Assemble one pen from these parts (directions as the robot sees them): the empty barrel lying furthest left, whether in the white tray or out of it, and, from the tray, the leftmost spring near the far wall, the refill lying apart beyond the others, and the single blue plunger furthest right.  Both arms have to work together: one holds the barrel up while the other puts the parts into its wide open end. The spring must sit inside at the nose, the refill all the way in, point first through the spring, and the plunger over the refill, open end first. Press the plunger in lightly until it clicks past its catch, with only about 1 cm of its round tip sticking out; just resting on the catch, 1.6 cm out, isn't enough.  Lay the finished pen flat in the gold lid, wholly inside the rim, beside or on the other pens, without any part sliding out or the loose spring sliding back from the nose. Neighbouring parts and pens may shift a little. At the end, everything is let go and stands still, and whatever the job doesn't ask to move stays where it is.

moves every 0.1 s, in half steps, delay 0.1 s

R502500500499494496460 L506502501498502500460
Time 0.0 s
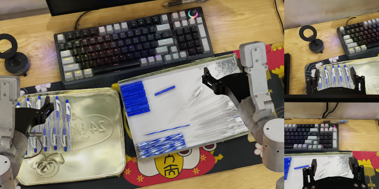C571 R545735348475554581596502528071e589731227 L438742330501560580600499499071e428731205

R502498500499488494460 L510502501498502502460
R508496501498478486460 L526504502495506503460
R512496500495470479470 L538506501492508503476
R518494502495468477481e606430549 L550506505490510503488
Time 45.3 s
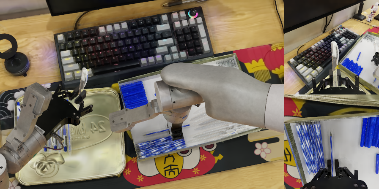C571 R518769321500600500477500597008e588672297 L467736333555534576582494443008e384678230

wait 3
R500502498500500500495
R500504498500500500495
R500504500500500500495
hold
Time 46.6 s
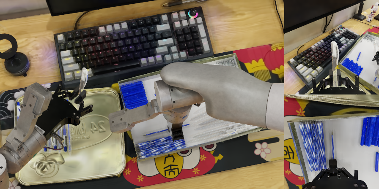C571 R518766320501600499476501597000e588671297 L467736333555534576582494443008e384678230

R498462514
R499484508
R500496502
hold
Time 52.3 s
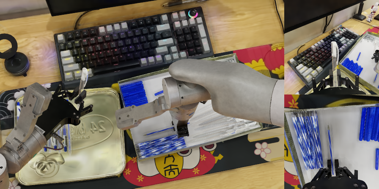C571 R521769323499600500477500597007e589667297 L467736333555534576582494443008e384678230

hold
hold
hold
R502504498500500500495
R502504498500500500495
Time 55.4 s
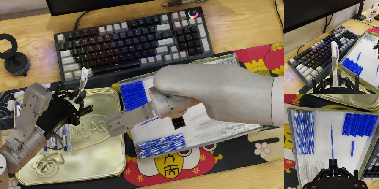C571 R517753327503598521460482590001e586656297 L467736333555534576582494443008e384678230

R476456513529474492500
R474454517529474492500
R474454515529474492500e468450498
R471452518529474492500e464448495
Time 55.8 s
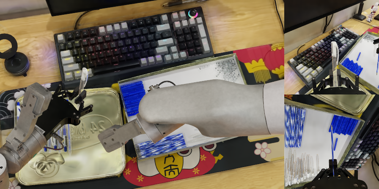C571 R511742331502590544441466573001e580647297 L467736333555534576582494443008e384678230

R469450520529474492500
R466448524531474492500
R467448522529474492500
R465446519529474492500
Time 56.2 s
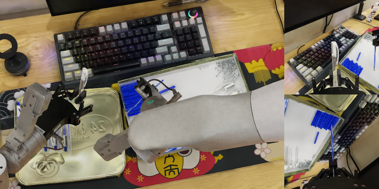C571 R505733334498580560429457555001e575639296 L467736333555534576582494443008e384678230

R465446521529474492500
R463448521529472492500
R463448521529472492500
R463450521527474492500
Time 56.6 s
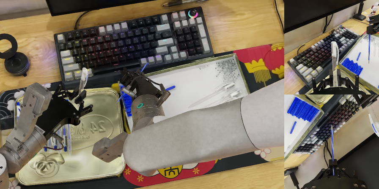C571 R497722339489566574418451531001e569631294 L467736333555534576582494443008e384678230

R461450521527474492500
R461448523528474490500
R461450523528472490500
R459448523529472492500
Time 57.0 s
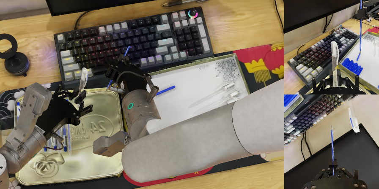C571 R489711343477551583412453504001e564624290 L467736333555534576582494443008e384678230

R461450523527474492500
R459452523527474492500
R458450525527474492500e497494495
R470470516521482493500e503508506
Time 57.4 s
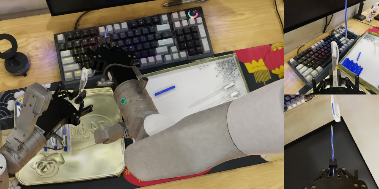C571 R479700348462535585411460477001e560620287 L467736333555534576582494443008e384678230

R486492510511492495500
R488506502506492497500
R490504501505494497500
R496510497e512522516
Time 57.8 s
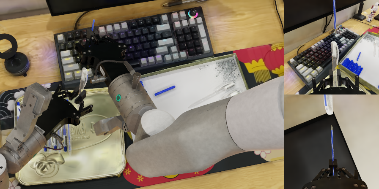C571 R475697350456528585413465466001e560622288 L467736333555534576582494443008e384678230

R497514495e515530520
R499522496
R497516495500498500500
R498508498
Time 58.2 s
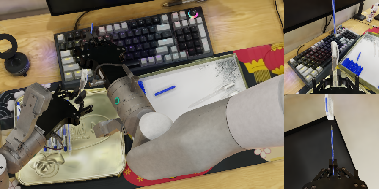C571 R474699349456528585412466466001e561625290 L467736333555534576582494443008e384678230

R502506500e509512507
R500504500e509512507
R502506500
R500504498
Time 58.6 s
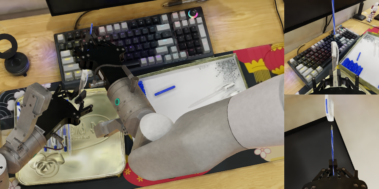C571 R474699349455528585413466465001e562626291 L467736333555534576582494443008e384678230

hold
hold
R500506502
R497508506
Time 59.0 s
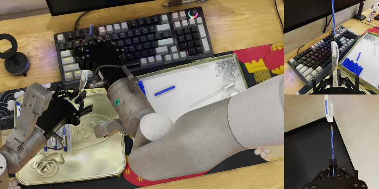C571 R474700349455528585413466465001e562627292 L467736333555534576582494443008e384678230

R497508504
R498508500e512526514
R497512495e514532518
R499518496
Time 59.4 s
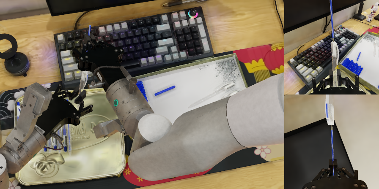C571 R474702349455528585413467464001e562629293 L467736333555534576582494443008e384678230

R495524491
R492528487
R492540483e491542519
R492540483e497550522
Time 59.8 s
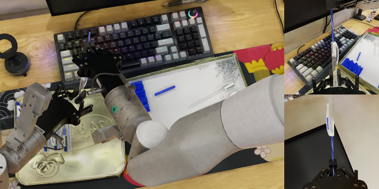C571 R472706347455527585413467464001e561633295 L467736333555534576582494443008e384678230

R497532490
R495522491
R493518491
R495520491e508542513
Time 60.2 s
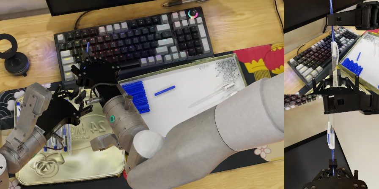C571 R471712344455528585413466465001e560641298 L467736333555534576582494443008e384678230

R497518494e518548515
R501518496
R499514496
R496510497
